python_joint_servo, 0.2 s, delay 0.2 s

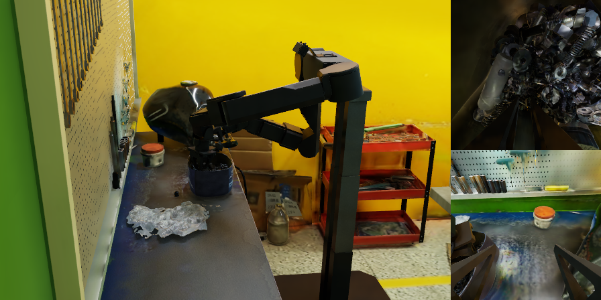R joints 2 4 -1 -113 -6 0 42, 443 -215 160, 94 3 -35, 2 -100 -3, 99. L joints 75 5 -104 52 13 -70 -22, 475 -43 66, 8 5 -100, -59 80 -1, 19. Camera 552 1791 824, -9 -94 -34, -100 10 0
right.servo_j([0.040, 0.070, -0.024, -1.981, -0.109, -0.008, 0.728])
right.gripper.move(0.099)
left.servo_j([1.310, 0.092, -1.813, 0.914, 0.229, -1.219, -0.388])
left.gripper.move(0.019)

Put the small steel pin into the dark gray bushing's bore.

left.servo_j([1.311, 0.086, -1.811, 0.922, 0.237, -1.219, -0.392])
left.gripper.move(0.011)
